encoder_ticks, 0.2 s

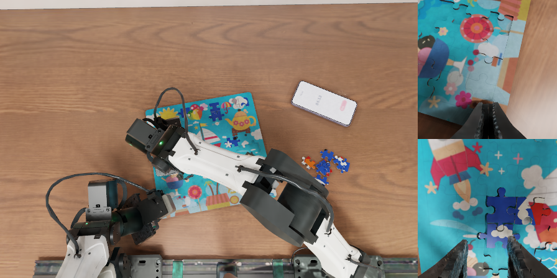R joints 58 129 95 -48 9 44, 268 120 33, 22 2 -98, 21 -98 3, 34. L joints 2 55 4 -21 38 61, 138 157 20, 28 -60 -75, -90 -43 1, 0. Camera 27 30 890, 33 1 -95, 0 -100 -2
2713,3513,3125,1505,2155,2554,34,2073,2672,2097,1804,2484,2741,0

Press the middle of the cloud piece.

2703,3532,3150,1486,2156,2545,33,2076,2677,2088,1785,2457,2747,0
